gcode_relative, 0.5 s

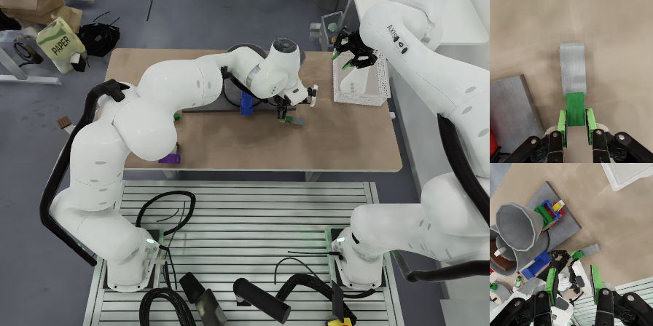R 499 -293 301, 23 29 -93, -51 -78 -37, 38. L 455 -138 55, -3 -12 -99, -99 16 1, 22. Camera -192 25 1009, 43 -2 -91, 0 -100 2

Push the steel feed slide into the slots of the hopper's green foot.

T1 G91 G1 X0.0 Y0.0 Z0.0 A0.0 B0.0 C0.0 S37.2
T2 G91 G1 X2.3 Y-5.8 Z14.7 A1.1 B-1.8 C24.4 S0.0
